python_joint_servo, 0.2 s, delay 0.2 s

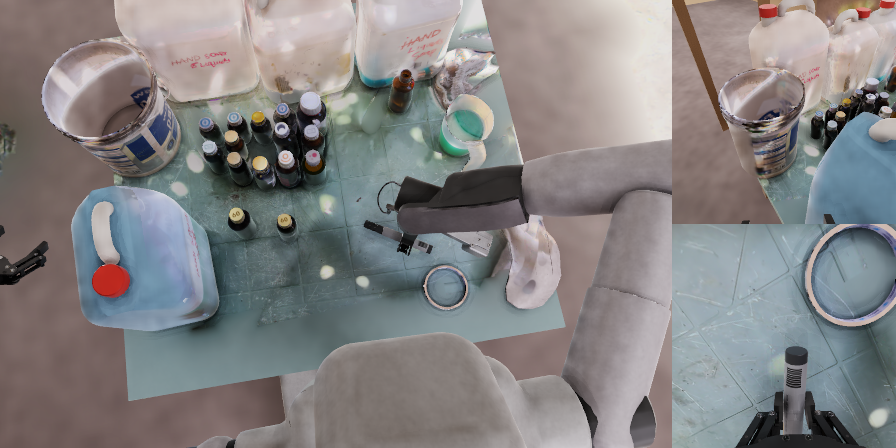R joints 95 31 -128 -105 -67 -55 21, 316 -117 43, -3 -1 -100, -85 53 2, 19. L joints 51 62 -67 -91 -39 29 -68, 364 527 301, 71 -39 -59, -50 -87 -2, 70. Camera 121 63 1099, 23 -4 -97, -16 -99 0
right.servo_j([1.666, 0.538, -2.227, -1.832, -1.163, -0.964, 0.368])
right.gripper.move(0.019)
left.servo_j([0.891, 1.080, -1.178, -1.593, -0.679, 0.504, -1.194])
left.gripper.move(0.070)

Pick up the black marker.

right.servo_j([1.704, 0.513, -2.244, -1.779, -0.534, -0.783, 0.768])
right.gripper.move(0.000)
left.servo_j([0.902, 1.036, -1.183, -1.596, -0.685, 0.464, -1.197])
left.gripper.move(0.038)
